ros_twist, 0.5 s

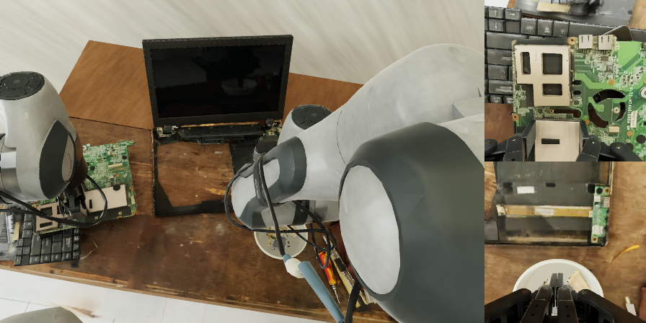R 399 -122 38, 0 0 -100, 23 -97 0, 4. L 357 297 78, 0 1 -100, 93 36 1, 53. Camera 4 -22 845, 55 0 -83, 11 -99 8

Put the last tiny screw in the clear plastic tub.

right_twist: {linear: {x: -0.001, y: 0.000, z: 0.001}, angular: {x: 0.00, y: 0.00, z: 0.02}}
right_gripper: {position: 0.019}
left_twist: {linear: {x: 0.038, y: -0.092, z: 0.000}, angular: {x: 0.00, y: 0.00, z: 0.00}}
left_gripper: {position: 0.013}
